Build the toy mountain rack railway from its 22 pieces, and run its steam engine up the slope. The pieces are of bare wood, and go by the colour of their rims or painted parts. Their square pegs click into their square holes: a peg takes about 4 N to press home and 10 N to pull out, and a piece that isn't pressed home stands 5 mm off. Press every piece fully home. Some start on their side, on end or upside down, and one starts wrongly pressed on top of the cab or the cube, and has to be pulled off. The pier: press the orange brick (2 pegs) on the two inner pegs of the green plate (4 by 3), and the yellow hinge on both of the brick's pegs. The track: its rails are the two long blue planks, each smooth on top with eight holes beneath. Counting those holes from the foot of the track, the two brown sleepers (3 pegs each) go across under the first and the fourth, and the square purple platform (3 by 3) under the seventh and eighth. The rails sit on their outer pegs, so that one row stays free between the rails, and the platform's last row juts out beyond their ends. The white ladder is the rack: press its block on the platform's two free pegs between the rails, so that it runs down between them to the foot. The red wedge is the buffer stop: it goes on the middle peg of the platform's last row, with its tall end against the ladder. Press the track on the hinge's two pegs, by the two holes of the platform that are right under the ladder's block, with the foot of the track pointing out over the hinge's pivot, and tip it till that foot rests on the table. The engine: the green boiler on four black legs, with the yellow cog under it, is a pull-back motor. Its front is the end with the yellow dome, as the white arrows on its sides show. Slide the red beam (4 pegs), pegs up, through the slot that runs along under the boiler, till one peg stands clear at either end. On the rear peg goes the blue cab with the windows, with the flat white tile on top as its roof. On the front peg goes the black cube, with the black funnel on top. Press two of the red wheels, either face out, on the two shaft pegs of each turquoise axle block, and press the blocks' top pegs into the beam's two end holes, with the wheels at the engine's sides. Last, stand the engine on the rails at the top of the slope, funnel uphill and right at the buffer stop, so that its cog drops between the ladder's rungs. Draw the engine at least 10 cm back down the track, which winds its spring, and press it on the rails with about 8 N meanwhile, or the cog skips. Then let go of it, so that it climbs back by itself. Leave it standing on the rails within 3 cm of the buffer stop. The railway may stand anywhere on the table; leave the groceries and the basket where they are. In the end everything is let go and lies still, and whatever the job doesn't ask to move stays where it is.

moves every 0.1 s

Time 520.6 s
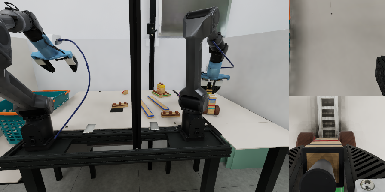C518 R592557443507594533598500479031 L404524422503574567600497499095

R499504500
R499504501
R499505501
R498506500
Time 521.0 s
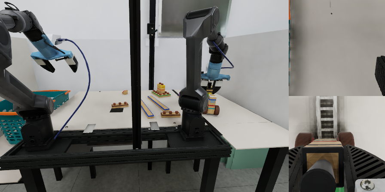C518 R593557443508594534598499479031 L404524422503574567600497499095

R498506500
R497505500
R497505499
R497506499
R497506499
R497505499
R497505499
R497505499
R498505498
R498504498
R498504498
R498504498
R498504498
R498504498
R498504498
R498504498
R498504498
R498504498
R500499499
R501494500
R498493499499499501490
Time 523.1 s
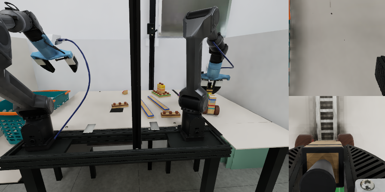C518 R593557444508594534598499479031 L404524422503574567600497499095

R496493499
R497494499
R498495499
R499496499
R499496499
R498496499
R498497498
R498497498
R498497499
R499497500
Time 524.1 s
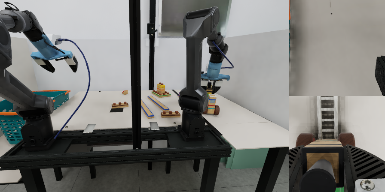C518 R592557443507594533598500479031 L404524422503574567600497499095

R500497500
R501497501
R502496502
R502497502
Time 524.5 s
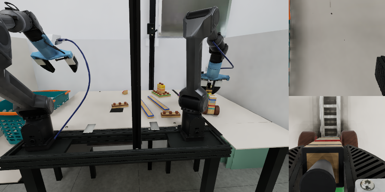C518 R591557443506594532598501480031 L404524422503574567600497499095

R502497502
R502497502
R502497501
R502497502
R502497501
R503496500
R503497500
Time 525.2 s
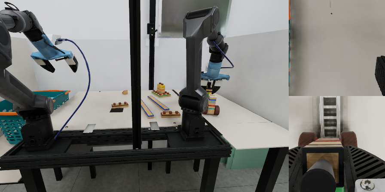C518 R592557443506594533598501480031 L404524422503574567600497499095

R502498500
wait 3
R501501499
R501502498
R501502498
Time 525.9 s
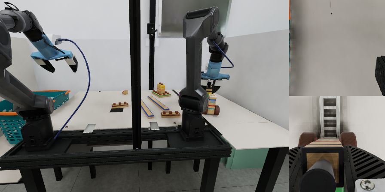C518 R592556443506594533598500480031 L404524422503574567600497499095

R501502498
R501503498
R501503498
R500503498
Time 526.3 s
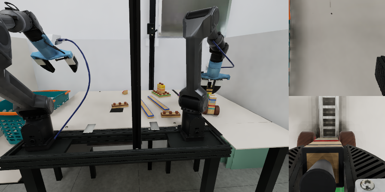C518 R592557443506594533598500480031 L404524422503574567600497499095

R500502499
hold
hold
hold
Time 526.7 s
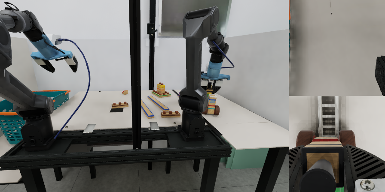C518 R592557442507594533598500480031 L404524422503574567600497499095

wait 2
R498501501
R497501502
R497501502
R497500502
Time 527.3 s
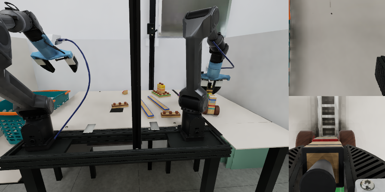C518 R592557442507594533598500480031 L404524422503574567600497499095

R498500501
R498500501
R498500501
R498500501
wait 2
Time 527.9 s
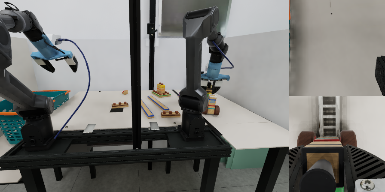C518 R592557443507594533598500480031 L404524422503574567600497499095

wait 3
R501501500
R501501499
R501502499
R501503500
R501503500
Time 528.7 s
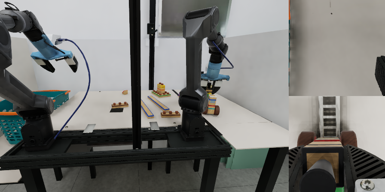C518 R591557443507594533598500480031 L404524422503574567600497499095

R500502500
hold
R500502499
R500502499
hold
R500504500
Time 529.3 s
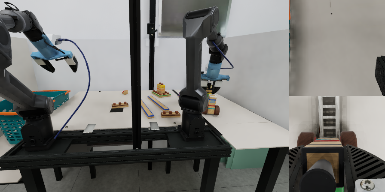C518 R592558443507594533598500479031 L404524422503574567600497499095

R500506499
R500505500
R500504500
R500502500
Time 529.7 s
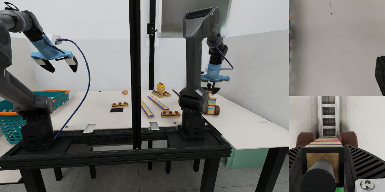C518 R592559443507594533598500479031 L404524422503574567600497499095

hold
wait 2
R499506499499499501490
R498511497498500502490
R496514495498500503490
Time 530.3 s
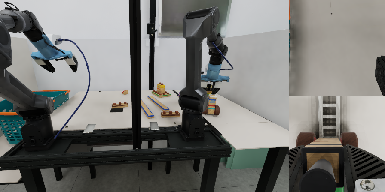C518 R592559443507594533598500481031 L404524422503574567600497499095

R494516493498500504490
R494514493497500505490
R495512493496500506490
R494512494494499505490
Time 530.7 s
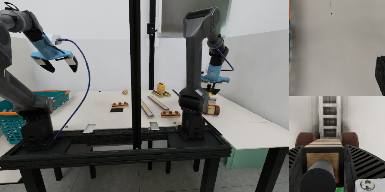C518 R592560443506594534598501480031 L404524422503574567600497499095

R493512494492499503490
R493512494494500502490
R494511494496500500490
R495512493497500502490
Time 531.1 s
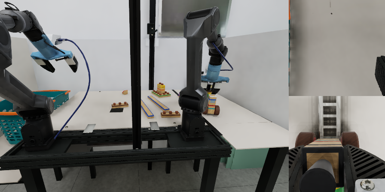C518 R591560443506594533598500480031 L404524422503574567600497499095

R495512493497500504490
R495512493497500504490
R495512493497500503490
R499504497499500501490
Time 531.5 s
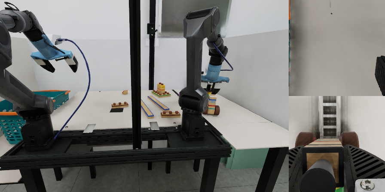C518 R591560443506594533598500480031 L404524422503574567600497499095

R503496500501501499490
R502497500
R502498500
R502498500
R502498500
R502498500
R502498500
R501499500
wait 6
R501499500500500500530
R501499500500500500530
R501499500500500500525
R501499500500500500507
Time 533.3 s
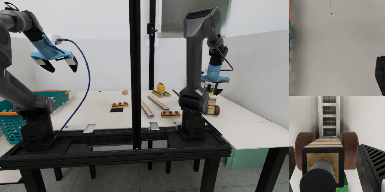C518 R592560443506594533598500480059 L404524422503574567600497499095

hold
hold
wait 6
R500492500500500500513
R500483501500500500513
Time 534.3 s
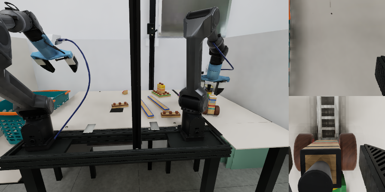C518 R592558443507594534598500480068 L404524422503574567600497499095

R498482492499499500507
R496485483
R495493484
R494499483
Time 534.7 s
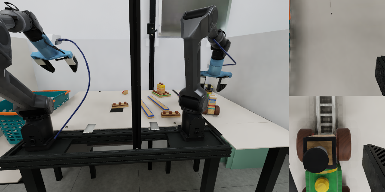C518 R593553440508594534598499479071 L404524422503574567600497499095

R493503482498498502500
R492506481497498502500
R491506483497498502500
R491506486498499503500
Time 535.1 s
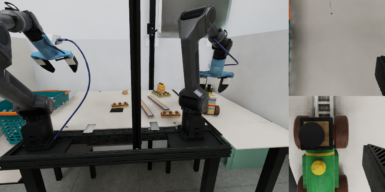C518 R592553436508594533598499480071 L404524422503574567600497499095

R492506487
R492506488
R491506489
R491505490
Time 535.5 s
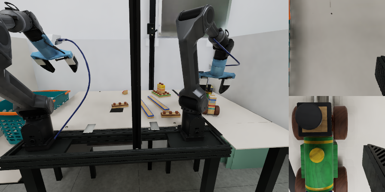C518 R592553432508594532598499480071 L404524422503574567600497499095

R491505493
R492505495
R493505497
R493504497
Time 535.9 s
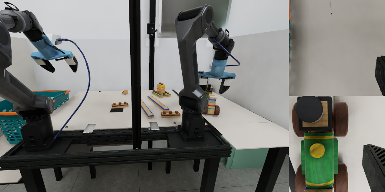C518 R592553431508594532598499480071 L404524422503574567600497499095

R493504497
R493504498
R494504498
R496502499
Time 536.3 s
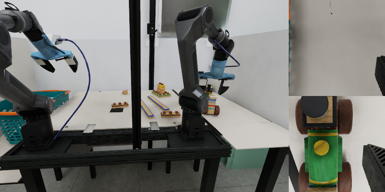C518 R590554431506595532598501480071 L404524422503574567600497499095

R498501500
hold
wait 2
R499508501
R498514501
